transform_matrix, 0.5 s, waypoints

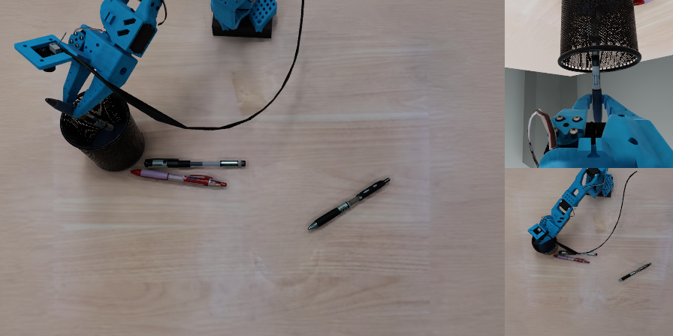R 239 -189 133, 72 -53 -46, 60 80 3, 11. Camera 466 47 538, -36 -3 -93, -6 100 0
matrix: -0.352 0.603 0.716 0.239 0.296 0.797 -0.526 -0.189 -0.888 0.027 -0.459 0.133; gripper: 0.011

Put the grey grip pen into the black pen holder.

matrix: -0.350 0.603 0.717 0.235 0.295 0.797 -0.527 -0.185 -0.889 0.027 -0.457 0.116; gripper: 0.000
